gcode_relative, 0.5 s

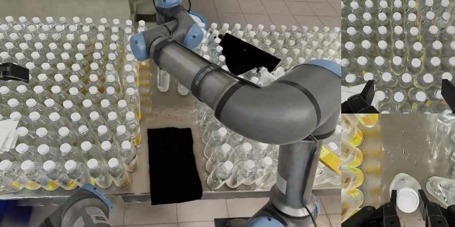R 707 -49 227, 23 0 -97, 2 -100 1, 30. L 374 364 444, 51 2 -86, 2 -100 -1, 87. Camera -3 -1 864, 54 -8 -84, -5 -100 7

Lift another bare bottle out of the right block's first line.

T1 G91 G1 X-0.5 Y-0.8 Z-13.4 A0.0 B0.0 C0.0 S0.3
